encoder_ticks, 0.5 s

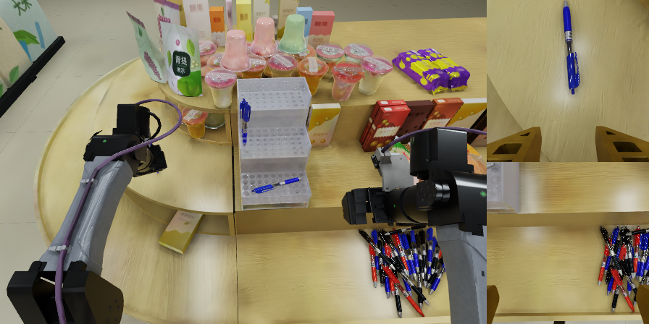R joints -12 76 99 -84 -5 -10, 272 -274 309, 49 -1 -87, -1 -100 1, 93. L joints -2 106 109 -57 -11 -14, 473 241 246, 58 17 -80, 27 -96 0, 33. Camera 2 0 777, 66 -2 -75, -4 -100 -1
1906,2915,3170,1097,1987,1929,93,2023,3253,3283,1402,1922,1885,33

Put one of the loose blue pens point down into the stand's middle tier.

1906,2915,3170,1097,1987,1929,93,2026,3363,3328,1524,1885,1855,32
